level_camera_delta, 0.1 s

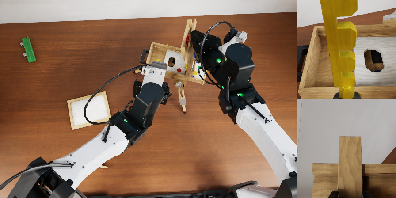R 136 599 432, -41 18 89, 29 95 -5, 17. L 26 692 356, 22 37 90, 97 0 -24, 8. Camera 896, 0 93 37, 100 0 0

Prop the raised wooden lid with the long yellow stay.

R500500500500500500483 L504490504501500498492
